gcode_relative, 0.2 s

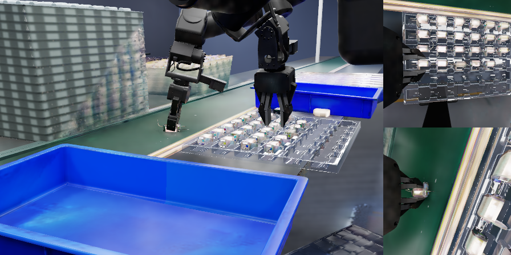R 499 -74 11, 21 7 -98, -33 94 0, 24. L 160 37 76, 0 -22 -97, -100 0 0, 30. Camera -95 973 264, 44 -87 -21, -89 -45 0

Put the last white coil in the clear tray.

T1 G91 G1 X-0.1 Y0.6 Z-0.2 A-0.4 B-0.2 C-0.1 S0.0
T2 G91 G1 X0.0 Y0.0 Z0.0 A0.0 B0.0 C0.0 S29.3
